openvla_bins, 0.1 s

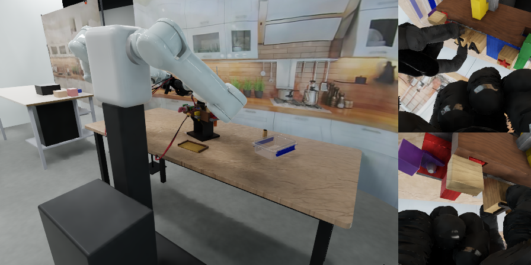R 39 -140 1250, -31 66 68, -81 19 -55, 23, tips -7 -131 193, -10 -167 191, 6 -121 124, 17 -127 123, 27 -118 106. L -28 -213 1218, 70 62 -36, 57 -19 80, 68, tips -28 101 198, -27 180 202, 3 115 136, 20 117 137, 34 114 113. Camera 485, 0 -94 -34

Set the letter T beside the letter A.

128 128 128 128 128 128 0 128 128 128 128 128 128 128 128 128 128 128 128 128 128 128 128 128 128 128 128 128 189 128 128 128 128 128 128 128 128 128 128 128 128 128 128 128
